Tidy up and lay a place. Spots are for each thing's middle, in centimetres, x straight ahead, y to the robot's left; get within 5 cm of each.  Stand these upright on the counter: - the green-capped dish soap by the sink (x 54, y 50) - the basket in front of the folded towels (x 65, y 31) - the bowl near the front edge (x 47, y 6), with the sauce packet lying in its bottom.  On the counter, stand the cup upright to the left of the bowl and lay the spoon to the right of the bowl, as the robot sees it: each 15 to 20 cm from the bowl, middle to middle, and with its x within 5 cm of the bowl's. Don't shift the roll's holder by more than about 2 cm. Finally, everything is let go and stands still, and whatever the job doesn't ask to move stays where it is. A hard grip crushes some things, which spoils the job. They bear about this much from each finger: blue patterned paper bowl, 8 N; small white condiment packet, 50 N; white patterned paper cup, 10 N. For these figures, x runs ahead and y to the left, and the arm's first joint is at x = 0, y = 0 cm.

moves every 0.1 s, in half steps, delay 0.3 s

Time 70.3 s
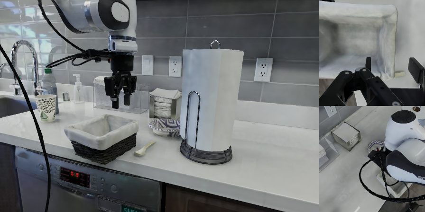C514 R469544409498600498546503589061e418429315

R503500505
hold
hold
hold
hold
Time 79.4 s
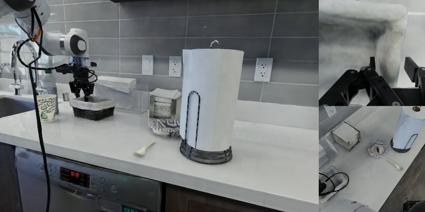C514 R403558497500600499406501534050e395466379

R581456451500524500500
R617482426500528502460
R638502407500528502460
R647508398502530502460
R645510394502532502463
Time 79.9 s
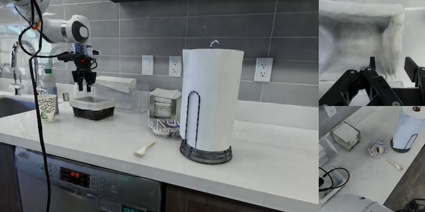C514 R412545494501600500410501545048e398461375

R640510391503532503474
R636510392503534503484
R635510394506534501495
R635508396506534501500
R634508399506534501500
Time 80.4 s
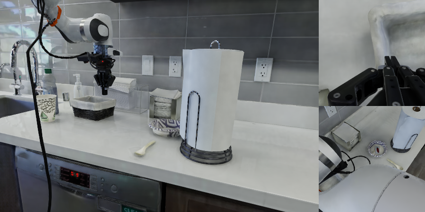C514 R443546477501600497421502562000e405452368

R635508402506534501500
R635510404506536501500
R636510406506536501500
R636510408508534502500
R635510412508534502500
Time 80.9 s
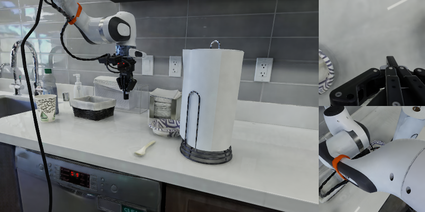C514 R471547459501600497437503577001e413447362

R632518417510534502500
R631526421510532502500
R602542441508532502500
R576560462508530502500
R542554487506520499500
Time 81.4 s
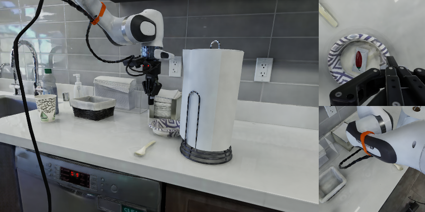C514 R499548441501600497455503589001e420446359

R518540504507512497500
R506524512507508497500
R501512513506506499500
R502506511506504499500
R502506509506504499500
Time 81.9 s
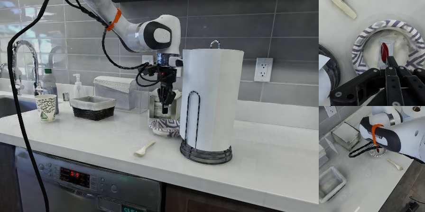C514 R508555435500600497466503594001e425448360

R503506507506502499500
R504506501
R500506498
R501504496
hold
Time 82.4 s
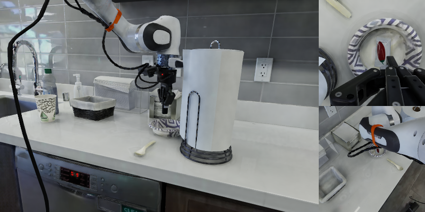C514 R508555436500600500468500595001e425449360

hold
hold
hold
R485520494
R471540491
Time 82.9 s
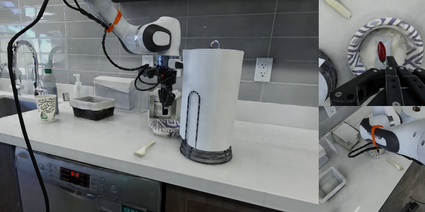C514 R509556436500600500468500595001e424449361

R462560487
R456570488
R465564490
R475558494
R475536494
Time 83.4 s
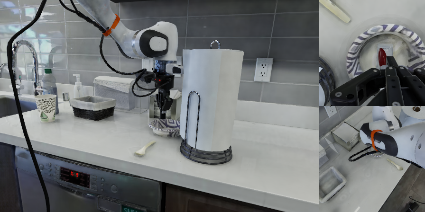C514 R505563435500600500467500595001e423449361

R471518493
R457504492502504500500
R445496489502508500500
R419490479502520500500
R398486468502532502500
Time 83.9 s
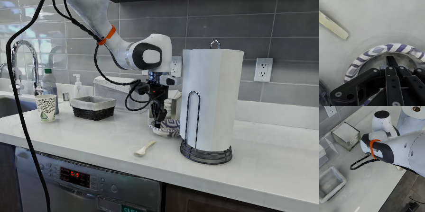C514 R501571433501600499467501594001e421449362

R382484459502540502500
R375484453500544502500
R374482449500544500500
R375482447500544500500
R377482447500544500500
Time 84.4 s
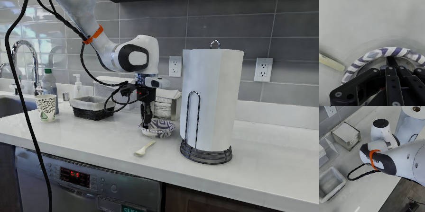C514 R485572430500600500483500598001e415444357

R377482447502544500500
R380482450502544500500
R384482451502542500500
R389482454502540500500
R395482455502538500500
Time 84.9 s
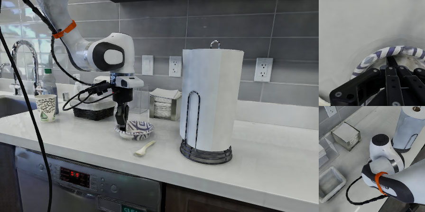C514 R464572423501600499509501600001e410436346

R407482460504534501500
R418482465504532501500
R444484477504522501500
R466484486504514501500
R485484494502508500500
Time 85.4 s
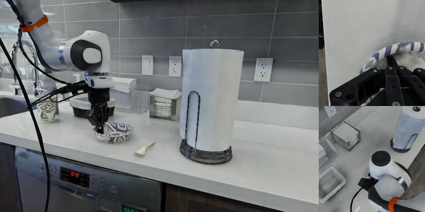C514 R446572416501600498530501595001e409431335

R495486497
R496486499
R496488499
R496488499
R497492497
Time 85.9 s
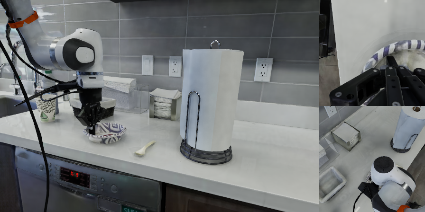C514 R442571414499600500534501594001e410430330

R499494496
R501498494
R501500496
hold
hold
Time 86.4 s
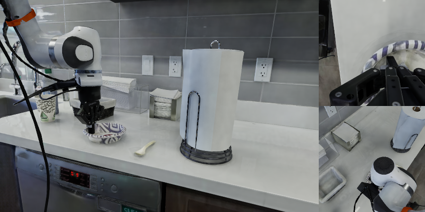C514 R442570414500600501536499593001e411430329

hold
hold
hold
hold
R505470503
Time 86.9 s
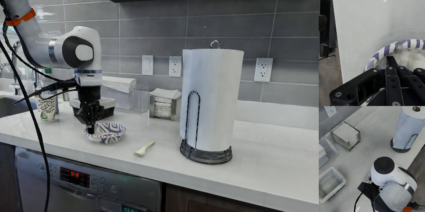C514 R441570414500600500536500593001e411430327

R507438504
R494422515509504516500
R480414524519508533500
R437428551528510549500
R403444574532508559500
R375462596533506563540
R364474610531506561540
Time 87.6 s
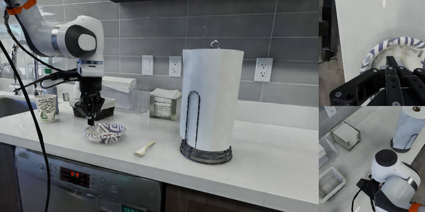C514 R439559417489599505540500592001e413429322

R366484617533508561540
R374490621533508561540
R384496621533510561540
R394498623534510559540
R418504608528510547540
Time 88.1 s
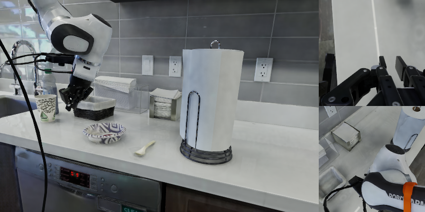C514 R411551433449581527547500589033e411429325

R437512594524510536537
R471518565516506518527
R496520544509504506517
R512516527506504499507
R515512522505504497500
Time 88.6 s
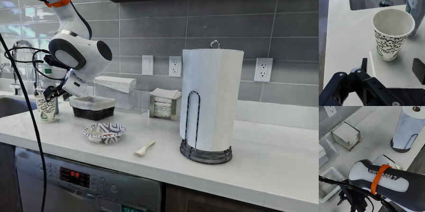C514 R391548449427554541551503586081e405432338

R516512518505504497500
R515512516505504497500
R511514513
R508514508
R503510505
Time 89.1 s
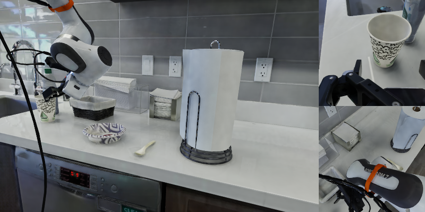C514 R392548451427553543551501586088e403434342

R502506502
hold
hold
hold
hold
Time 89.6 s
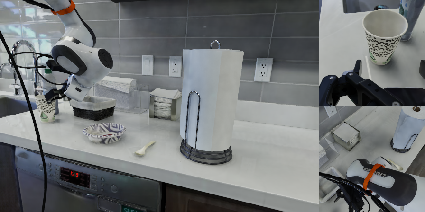C514 R393550452428553544552500586088e402435344

R484506507
R467514517
R453522524
R448532529
R447536533
R447538535
R449538535
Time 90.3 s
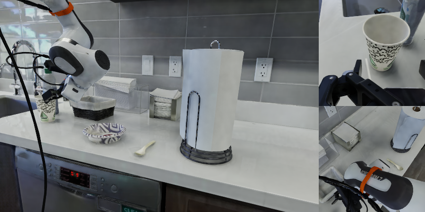C514 R387551455427552544552501585088e401436346

R449538535
R453536534
R456534533
R472524524
R486516515
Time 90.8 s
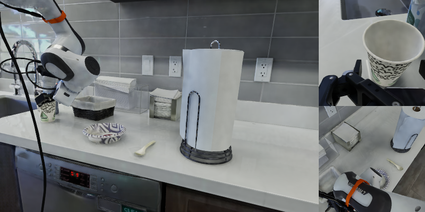C514 R377556460427552544552501586088e396439352

R496510509499502496492
R501504506498502498492
R501502504498502498493
R501504504
R500490502
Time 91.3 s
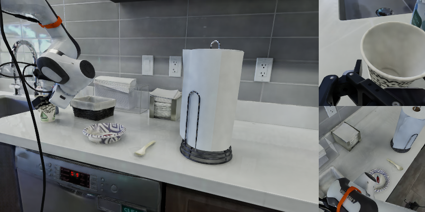C514 R373559463427552544552501586080e394441355

R498478500
R497462497
R497446493
R498430489
R499420485
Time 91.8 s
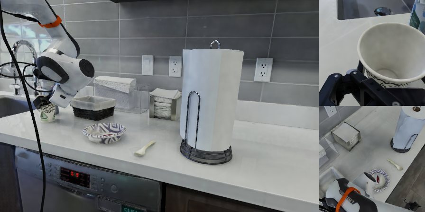C514 R373559464428553544552499585080e394441354

R500434484
R501454480
R501476478
R502492474
R502498474494498501500
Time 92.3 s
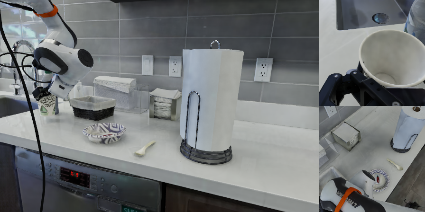C514 R372548466428552546553498585080e395438350

R502498474494498501500
R501494478
R500490484
R500490490
R499494496
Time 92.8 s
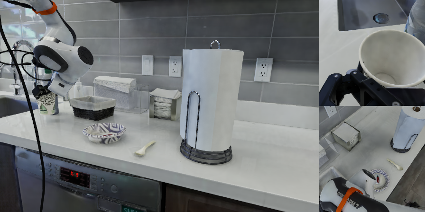C514 R373548464428554544552500585080e396437348

hold
hold
R499504504
R501504504
R501504504
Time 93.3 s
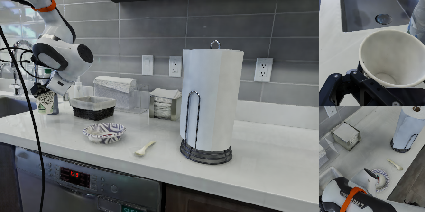C514 R373547463427553544552501585080e397436346

R501504504
R501504504
R501504504
R501504504
R501504504
R501504504
R501502504
R501500504
R501500504
R501498504
R501498504
hold
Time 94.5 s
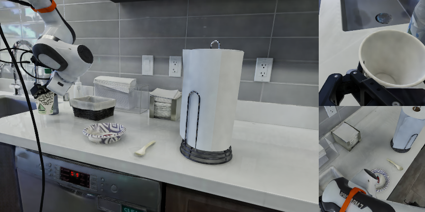C514 R373547463428553544552501585080e397436346

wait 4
R524500487
R547500476
R585498454
R612496433
R627492418
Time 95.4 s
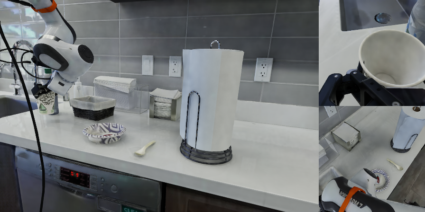C514 R375547463428554544553501585080e398436346

R632486409
R624484407505498503500
R615486410505496503500
R583496425505496503500
R557506439505496503500
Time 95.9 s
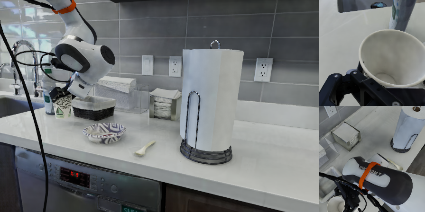C514 R401549453429556544554502584080e404435345

R520522459505496503500
R498536473504494501500
R488546483504494501500
R486552491
R487538495
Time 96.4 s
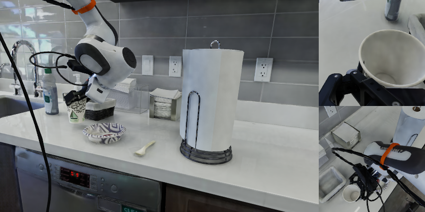C514 R415551444429554544554501584080e409435344

R490524500
R491508502
R493498505505500503500
R492494506505500503500
R492494506505500503500
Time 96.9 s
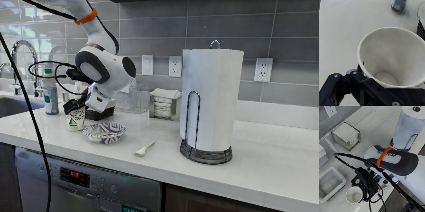C514 R414558442428555542552502585081e408437348

R494496501506500501508
R495498493504500501508
R496500491502500500507
R496500491
R496500491
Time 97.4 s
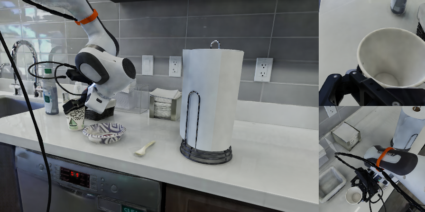C514 R413558443428554543552501586089e408437348

R494500490
R496500491
R495498493
R497496495
R498494498
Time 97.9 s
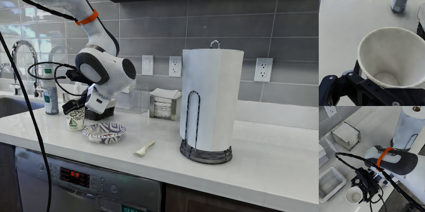C514 R413558442428554543552501586088e409437348

R498492500
R500494500
R500496500
hold
hold
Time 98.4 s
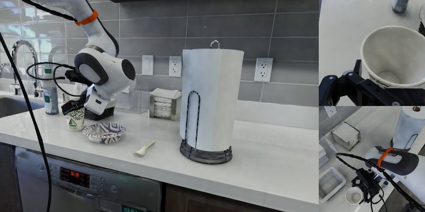C514 R413558442427553543552501586088e409437348

hold
R515498495
R529492490
R546486480
R557478468
R565474459
R566470454
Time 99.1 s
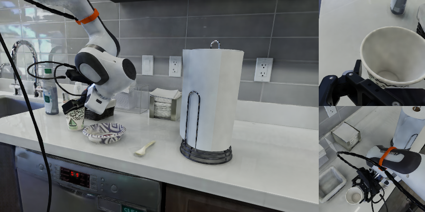C514 R415557441428553545553500585088e410436346

R557454458
R547438464
R528428476
R514420485
R503440488493498503500
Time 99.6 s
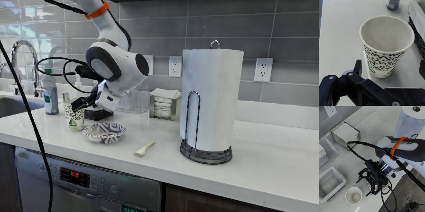C514 R427551435428553546553499585088e413434341

R500464492493500503500
R502488490492500500500
R503504488492500500500
R503508488490500500500
R504508491490500498500
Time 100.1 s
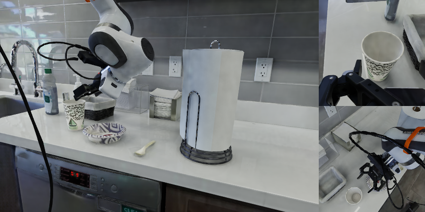C514 R428540434428551546552497585088e415432333

R505504495492500498500
hold
hold
R501498504
R501498506
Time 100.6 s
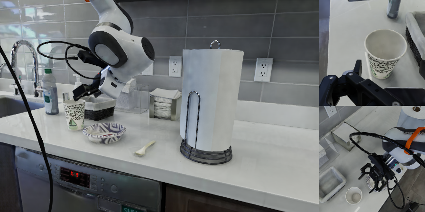C514 R429542432427553544552501585088e415431333

R503498505
R503500503
hold
hold
hold
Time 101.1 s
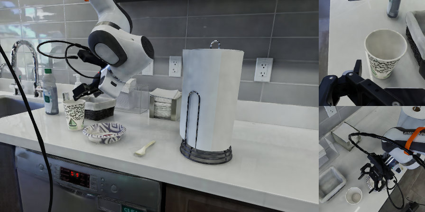C514 R429541433428553544552501585088e415431333

hold
hold
hold
hold
hold
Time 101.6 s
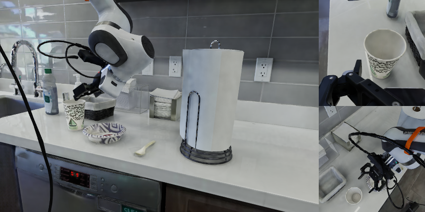C514 R429541433428553544552501585088e415431333

hold
hold
hold
hold
hold
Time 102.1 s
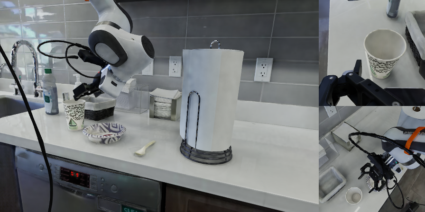C514 R429541433428553544552501585088e415431333

hold
hold
hold
hold
hold
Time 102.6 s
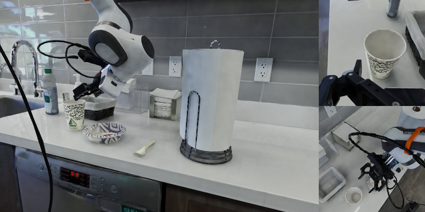C514 R429541433428553544552501585088e415431333

done
